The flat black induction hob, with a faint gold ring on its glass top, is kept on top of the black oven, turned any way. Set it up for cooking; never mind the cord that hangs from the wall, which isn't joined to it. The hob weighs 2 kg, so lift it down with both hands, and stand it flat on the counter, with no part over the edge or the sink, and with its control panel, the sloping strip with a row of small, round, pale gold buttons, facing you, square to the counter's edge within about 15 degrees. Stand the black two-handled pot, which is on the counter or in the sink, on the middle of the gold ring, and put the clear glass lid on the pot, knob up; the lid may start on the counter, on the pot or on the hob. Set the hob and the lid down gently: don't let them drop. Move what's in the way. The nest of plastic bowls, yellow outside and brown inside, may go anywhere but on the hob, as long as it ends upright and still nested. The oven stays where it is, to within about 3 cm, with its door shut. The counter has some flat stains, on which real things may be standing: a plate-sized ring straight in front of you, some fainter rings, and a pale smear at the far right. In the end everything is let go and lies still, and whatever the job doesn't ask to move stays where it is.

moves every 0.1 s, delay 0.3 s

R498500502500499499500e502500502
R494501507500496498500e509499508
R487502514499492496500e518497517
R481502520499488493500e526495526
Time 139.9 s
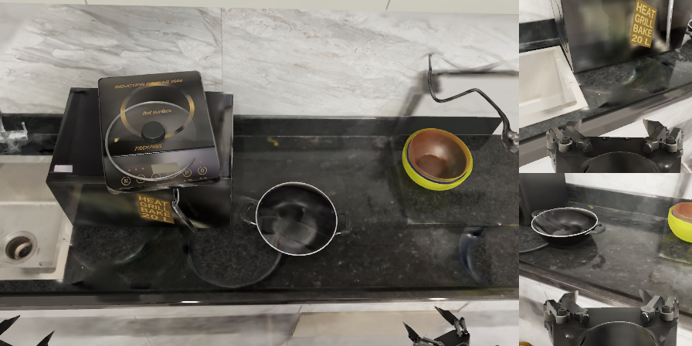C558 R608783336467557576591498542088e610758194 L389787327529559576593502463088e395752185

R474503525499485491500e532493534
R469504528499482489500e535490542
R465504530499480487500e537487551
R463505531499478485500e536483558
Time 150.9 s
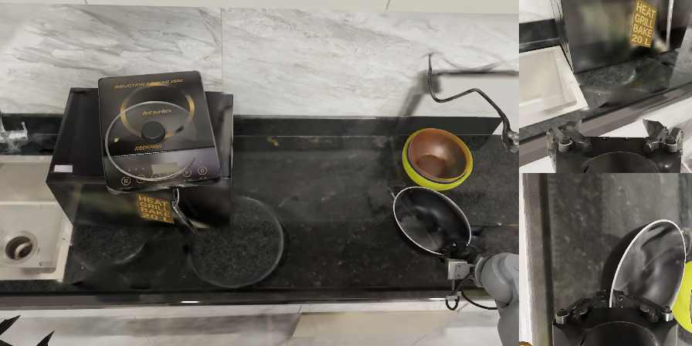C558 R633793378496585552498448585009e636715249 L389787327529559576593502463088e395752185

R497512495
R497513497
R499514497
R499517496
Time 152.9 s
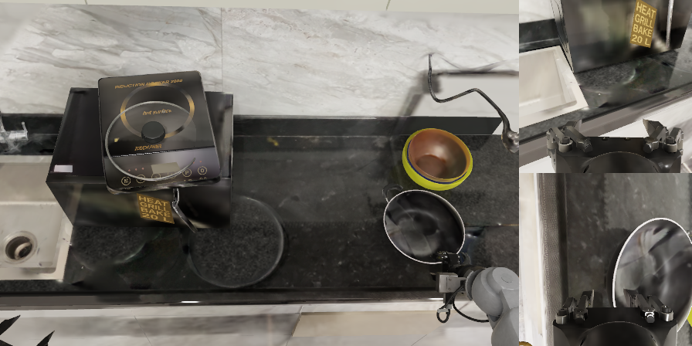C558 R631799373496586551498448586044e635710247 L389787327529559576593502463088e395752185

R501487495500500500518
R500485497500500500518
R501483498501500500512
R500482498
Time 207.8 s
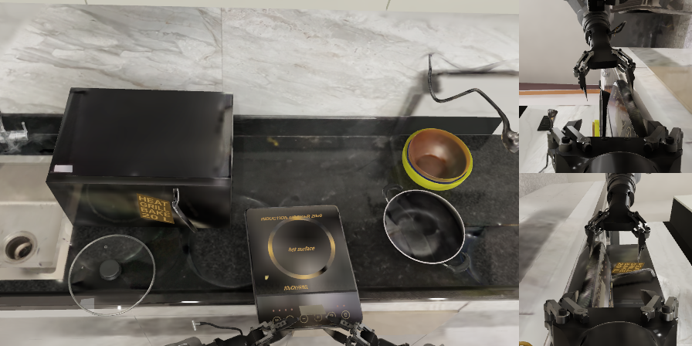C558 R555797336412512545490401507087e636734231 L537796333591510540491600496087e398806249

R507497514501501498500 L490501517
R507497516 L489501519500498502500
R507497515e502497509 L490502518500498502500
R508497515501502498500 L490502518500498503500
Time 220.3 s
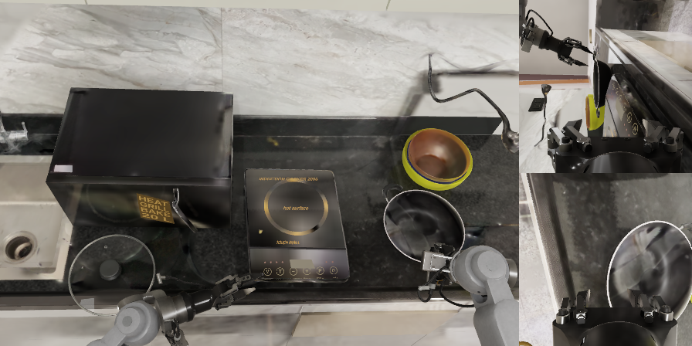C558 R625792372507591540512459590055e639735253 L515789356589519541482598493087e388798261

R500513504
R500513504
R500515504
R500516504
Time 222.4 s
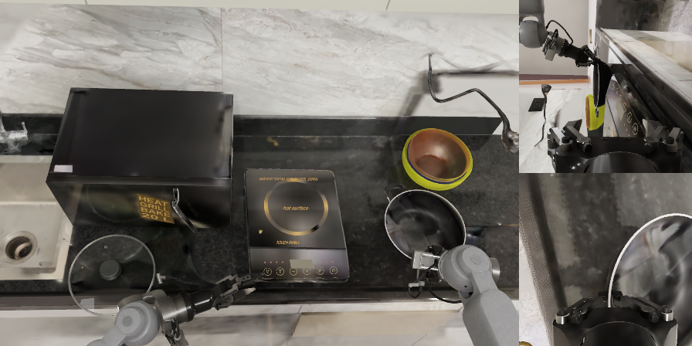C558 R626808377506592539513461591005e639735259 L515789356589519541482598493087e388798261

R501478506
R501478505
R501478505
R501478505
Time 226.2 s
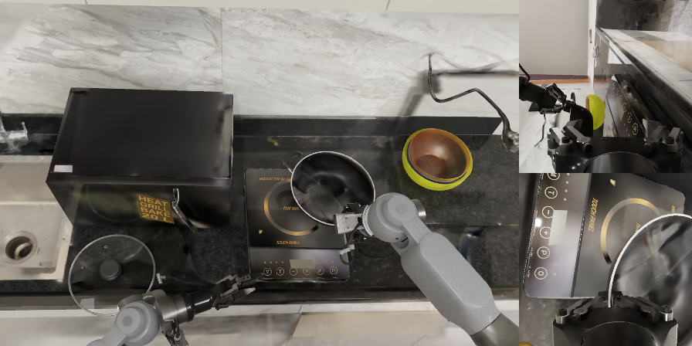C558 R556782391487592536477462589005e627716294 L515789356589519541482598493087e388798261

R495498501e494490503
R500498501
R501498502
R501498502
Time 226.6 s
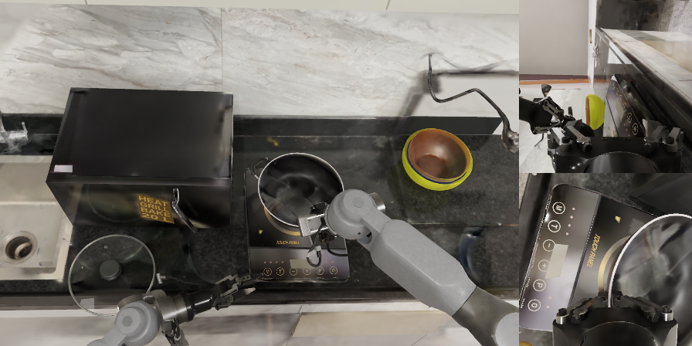C558 R548782390490593535470463588005e621707300 L515789356589519541482598493087e388798261

R501498501
R501498501
hold
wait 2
R501506501
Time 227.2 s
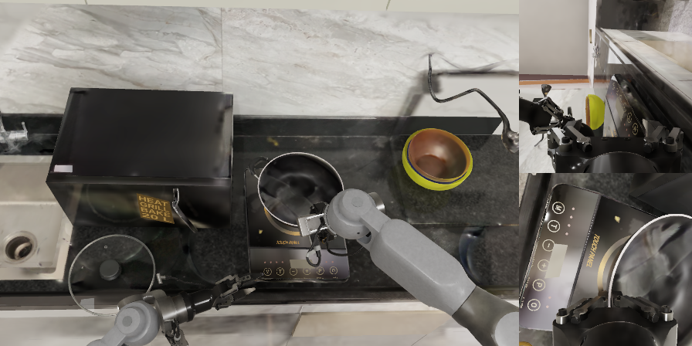C558 R548781391490593536471463588005e621707300 L515789356589519541482598493087e388798261

R500512501
R500517499
R501518499
R501512499
R500512499
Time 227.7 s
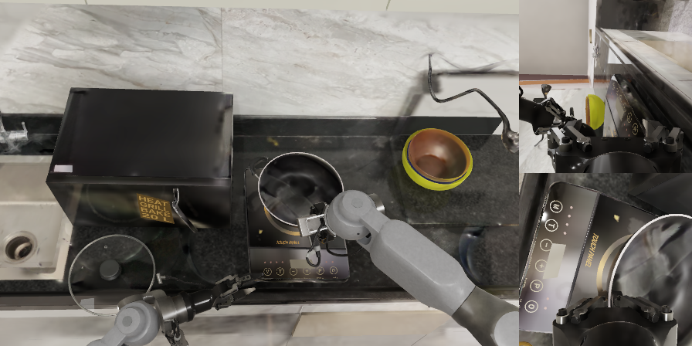C558 R548785391490593536471462588005e621708301 L515789356589519541482598493087e388798261

R500514499
R500516498
R500514498
R500508499500500500540e498497500
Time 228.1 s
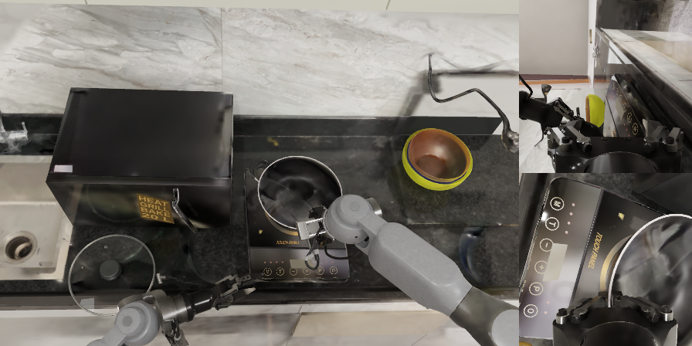C558 R548789392490593536471462588005e621709301 L515789356589519541482598493087e388798261

R500504499500500500540e498495500
R500503497499499499532
R500506495498499499513
R500506495
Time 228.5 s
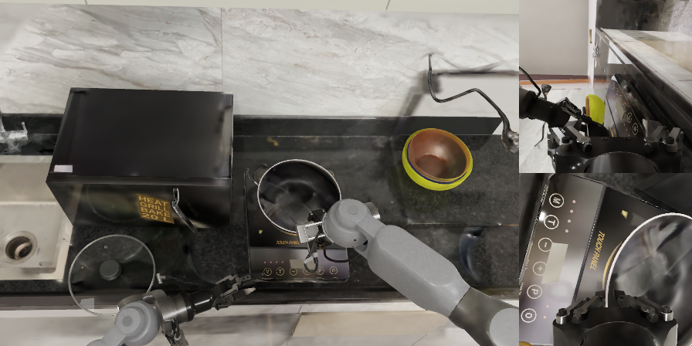C558 R549791393489592538472461588031e621709301 L515789356589519541482598493087e388798261

R500506495
R500505496
R500504496
R500497495
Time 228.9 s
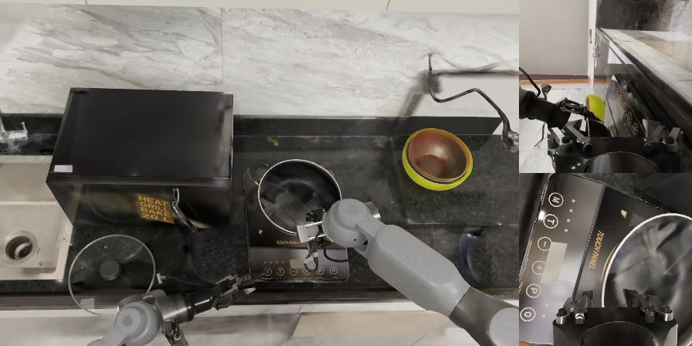C558 R548791392490592537471461588043e621708301 L515789356589519541482598493087e388798261

R501490494
R502485496
R502484496
R501486496
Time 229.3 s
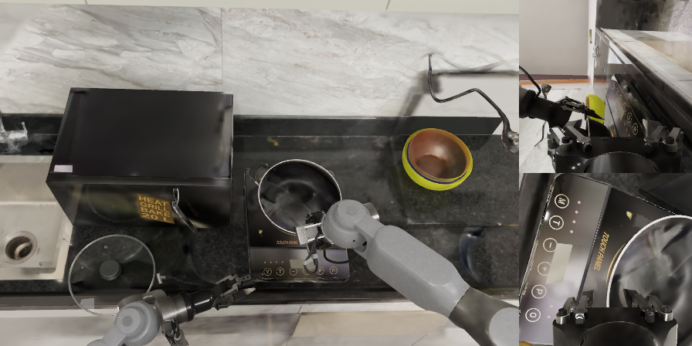C558 R549790390490593536471463588043e621708300 L515789356589519541482598493087e388798261

R501486496
R501485496
R501484496
R501484495
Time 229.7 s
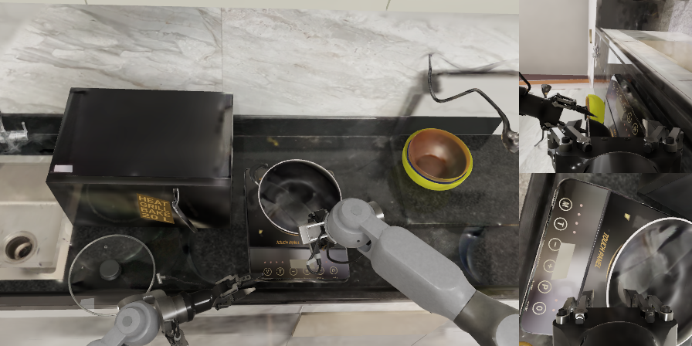C558 R549786388490593536471463588043e622707298 L515789356589519541482598493087e388798261

R502484495
R501489498e500492494
R502490496501500500540e501492493
R504490493500500500540
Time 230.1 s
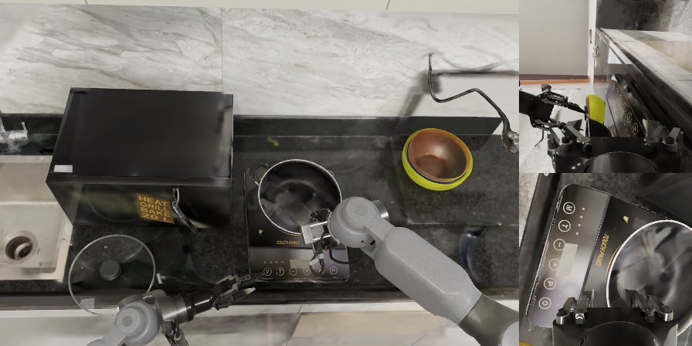C558 R550780386490593536471463588043e623705296 L515789356589519541482598493087e388798261

R504488492500500500533
R505488492501500500515
R505487492501500500505
R504491495
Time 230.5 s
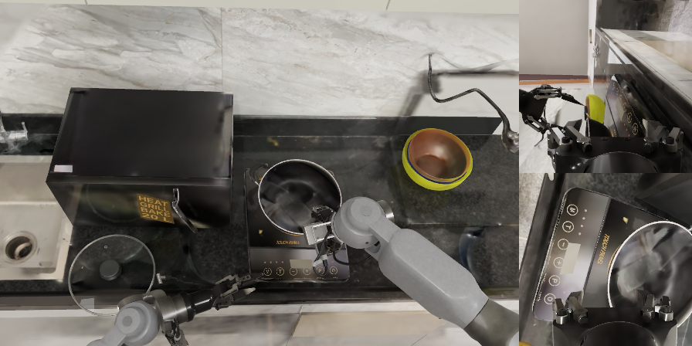C558 R551777383490593535471463588082e624703293 L515789356589519541482598493087e388798261

R501495499e500494495
R501498500e499494497
hold
hold
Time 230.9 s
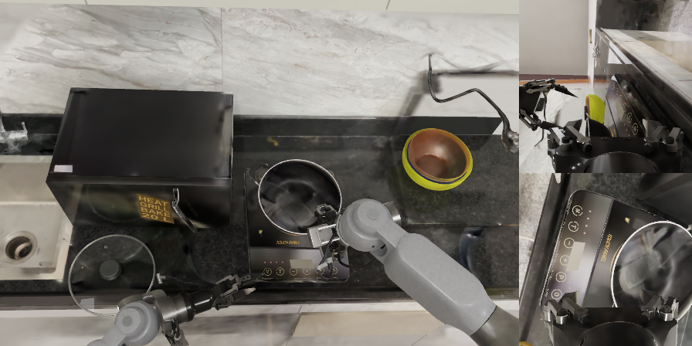C558 R553774381490593536471463588086e625703290 L515789356589519541482598493087e388798261

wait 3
R499499500500499502500e503504498
R499501499501496505500e510517494
R503502497501493509500e518533487
R511502495503491511500e523546477
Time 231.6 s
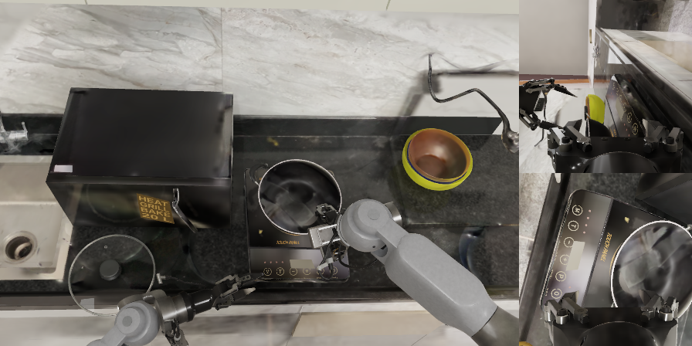C558 R552773381488592536470462587086e627706288 L515789356589519541482598493087e388798261

R525501494505492511500e524552465
R541501490506494509500e522552454
R557502486507496505500e517547444
R569502481508498501500e511539438
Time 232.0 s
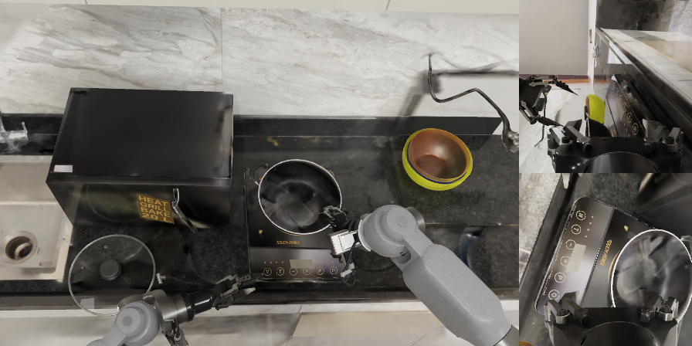C558 R557773380472588538466453582086e633719279 L515789356589519541482598493087e388798261

R573503476507501497500e504528437
R569502474506502494500e499517443
R555501475504501494500e497508455
R535502483502501496500e497503472
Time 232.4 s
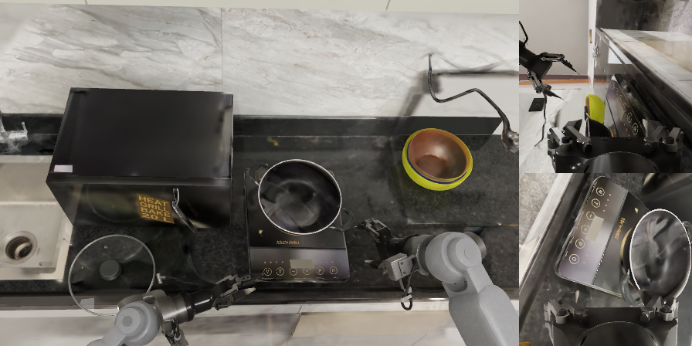C558 R583773373468582547464444574086e639734258 L515789356589519541482598493087e388798261

R515502493e499501489
R504501498
hold
hold
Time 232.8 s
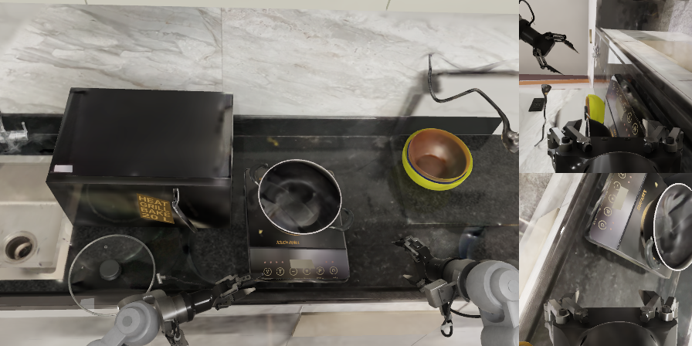C558 R598774366473582550462443573086e638738244 L515789356589519541482598493087e388798261

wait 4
L501500500e499498502
L502500499499502500500e495494507
L502499497497503501500e490487512
L501501497495502502500e484479517
L498505497493502503500e479471519
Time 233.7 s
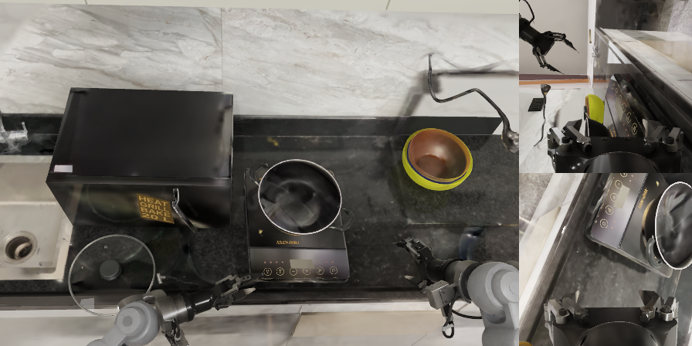C558 R599774366473582550461443572086e638738243 L516789355590519540482598492087e387796262

L494508496491502505500e476463520
L486511502490499506500e475456519
L477515506488497507500e474450515
L466517510486493507500e474445509
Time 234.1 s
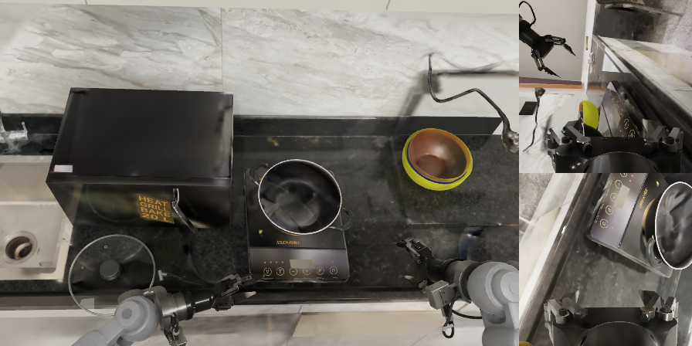C558 R599774366473582550461443572086e638738243 L515790354590525535480596482087e380785268

L454516517485489508500e475441501
L442514521484485507500e478440492
L429512525483479506500e481441481
L419509525482475504500e484445470
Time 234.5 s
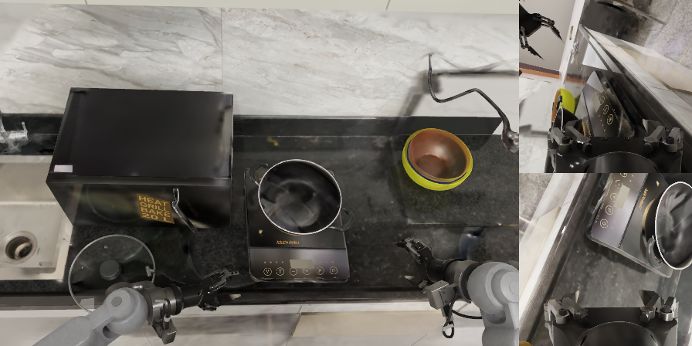C558 R599774366473582550461443572086e638738243 L499796358583543537475587457087e369761270

L413502523483472501500e489452462
L407498520484469498500e493460453
L408494512485468494500e497471447
L412492505485467490500e501482444
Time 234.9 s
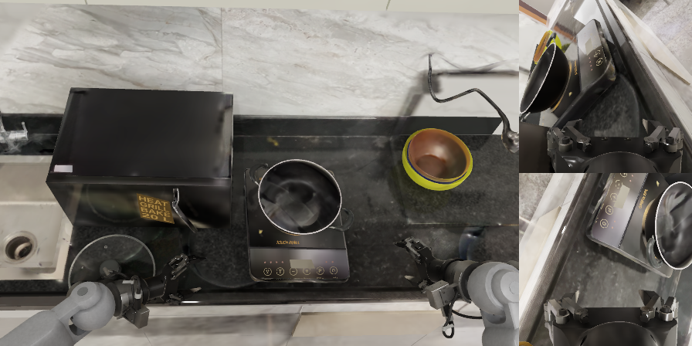C558 R599774366473582550461443572086e638738243 L471799366568555549490573432087e363743260

L419492499486467486500e505493444
L429493493488469483500e508504445
L442494489490472480500e511513449
L455496487491476478500e513519455
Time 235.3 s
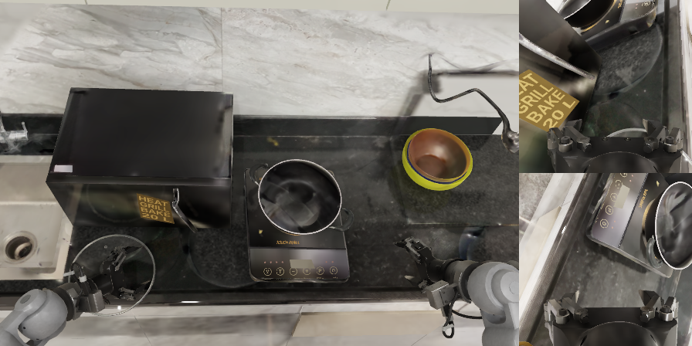C558 R599774366473582550461443572086e638738243 L436796368549560563535553423087e363734240

L467498487493479478500e513523462
L479500488494483478500e513525469
L488500490495486480500e512524476
L492500493496490484500e510521483
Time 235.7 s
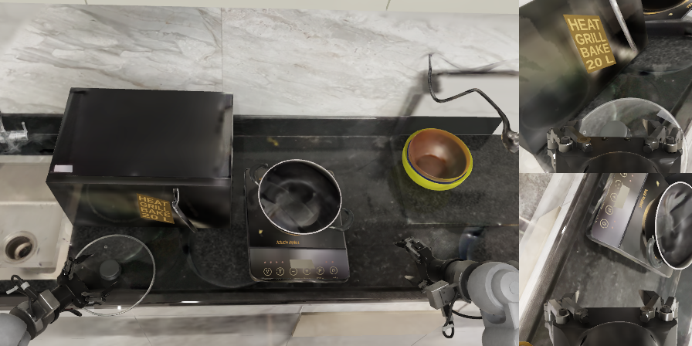C558 R599774366473582550461443572086e638738243 L416795362543554573576522439087e368741220

L496500496498493488500e508517488
L498500498499496493500e505511494
L499501499499498497500e502504498
hold
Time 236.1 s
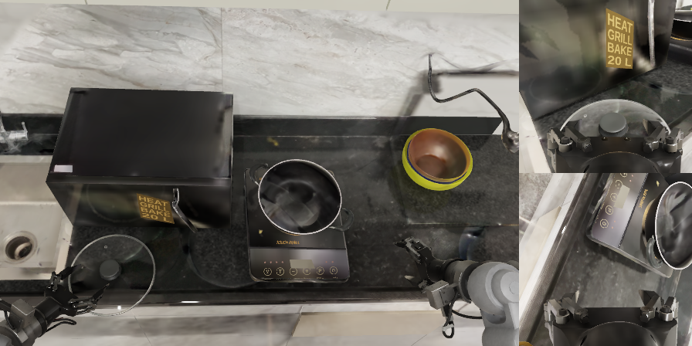C558 R599774366473582550461443572086e638738243 L414794359544548576586502449087e372747213

hold
hold
hold
L501505504
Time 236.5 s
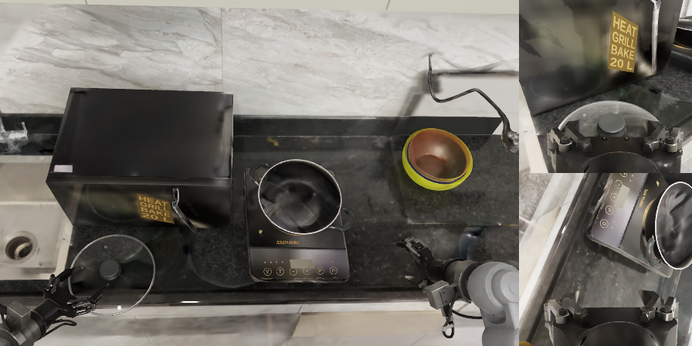C558 R599774366473582550461443572086e638738243 L414795359544547576587501450087e372749213

L504509507
L506510509
L506511509
L505509508
L505509508500501500494
L505509509500501500494
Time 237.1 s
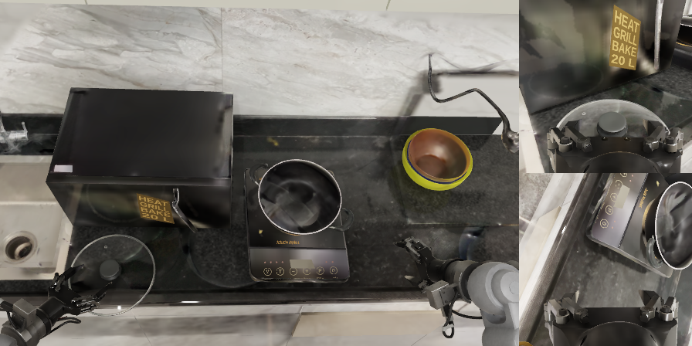C558 R599774366473582550461443572086e638738243 L416799362544547576587501450087e370747216

L505511509500500501495
L505511509
L506510508
L505509508
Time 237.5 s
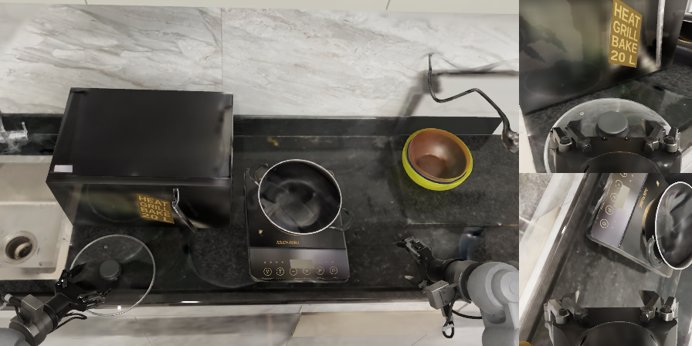C558 R599774366473582550461443572087e638738243 L417802365544548576587501450082e368746221

L505510509
L505509508
L502505504500500500460
L500501501500500500460
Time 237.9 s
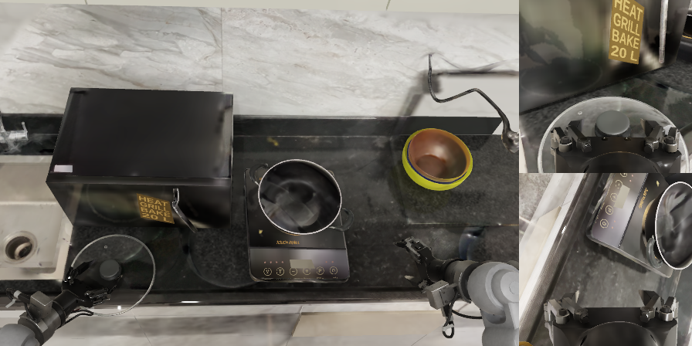C558 R599774366473582550461443572087e638738243 L420806369544548576586501450081e366744227

L500500501500500500463
L500500501500500500482
L500500501500500500481
L500500501500500500481
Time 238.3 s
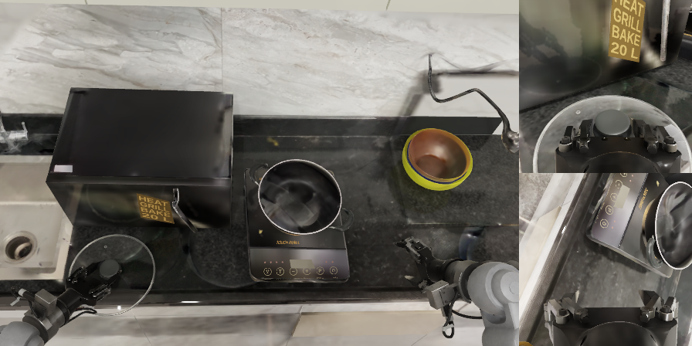C558 R599774366473582550461443572087e638738243 L420807369544548576586501450053e365743229

L500494499
L500488497
L501483497
L504478498
L505482499
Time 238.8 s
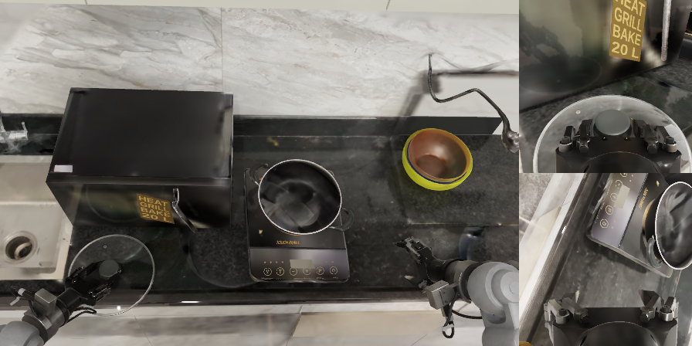C558 R599774366473582550461443572087e638738243 L419807369542549576587501451053e365743228

L504483499
L504482498
L504478498
L505477497
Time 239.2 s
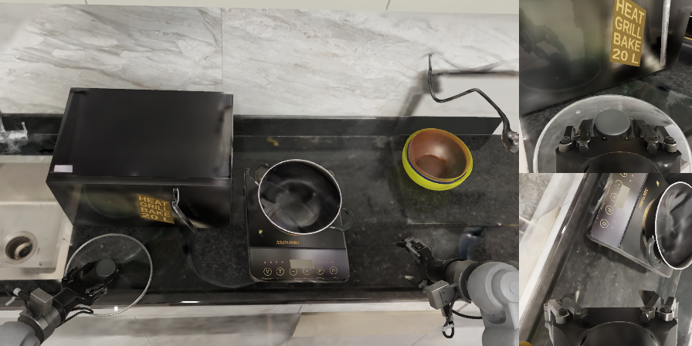C558 R599774366473582550461443572087e638738243 L419803368543549576587501451053e367745224

L505481498
L504487500
L504492500
L504494500
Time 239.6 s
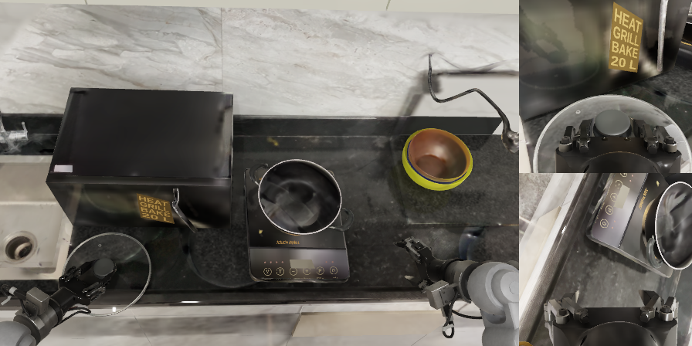C558 R599774366473582550461443572087e638738243 L419797367542549576587501451053e368746222

L504494500
L504494500
L504494500
L502495500
L501497500
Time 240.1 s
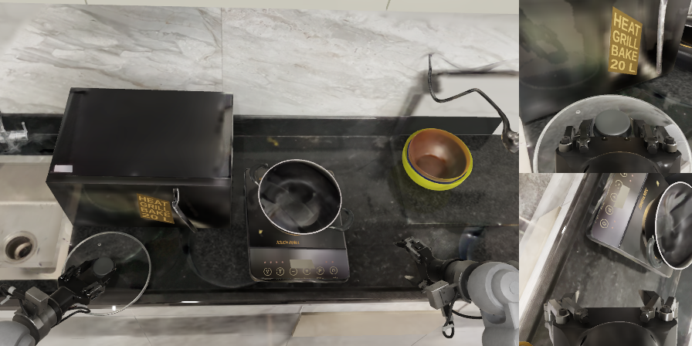C558 R599774366473582550461443572087e638738243 L419796367543549576587501450053e368747222

L501498500
hold
hold
hold
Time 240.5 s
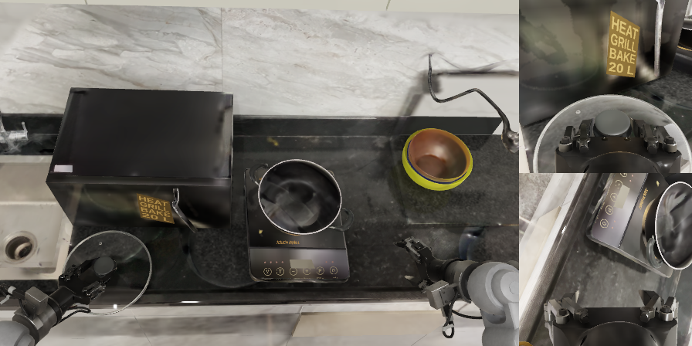C558 R599774366473582550461443572087e638738243 L420795367543548576587501450053e368747221

hold
L505497500500502500490e498497504
L520488500500508501490e494489513
L542478498500517503490e490480526
L563470493500524504490e488475537
L579468486500528503490e489476546
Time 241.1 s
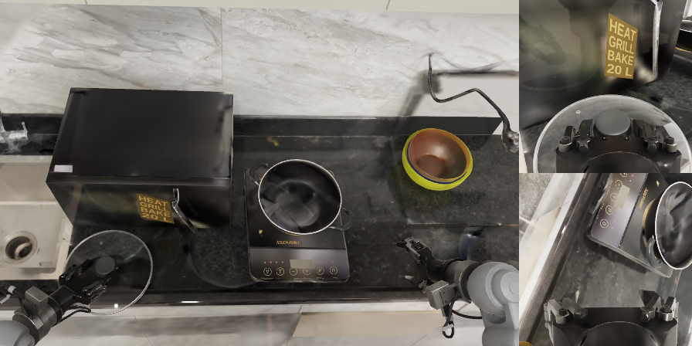C558 R599774366473582550461443572087e638738243 L426791366549548572582502443053e366743227

L589469476499531501490e491480552
L588472467499531499490e494487553
L578475464499528498490e498493549
L560480467499523498490e500498540
